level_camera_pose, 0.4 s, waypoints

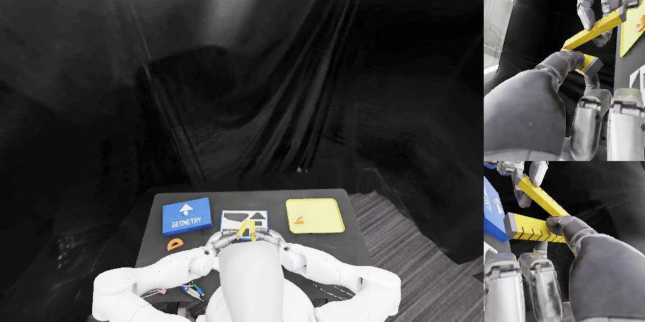R 19 1043 469, -96 -22 15, 9 -79 -61, 9, tips -40 -88 193, -40 -102 194, -22 -77 99, -3 -78 93, 16 -85 82. L -49 1040 459, 98 -4 21, -10 79 61, 9, tips -44 83 193, -45 99 191, -28 75 100, -8 77 94, 9 86 86. Camera 1231, -2 75 66, 100 3 0
R505761367404478515509421439009t500500500i500500500m500500500r500500500l500500500 L488760365598496521490579561009t500500500i500500500m500500500r500500500l500500500

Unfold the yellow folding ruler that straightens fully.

R507761370400492496509428431000 L484758369599512502490572568000
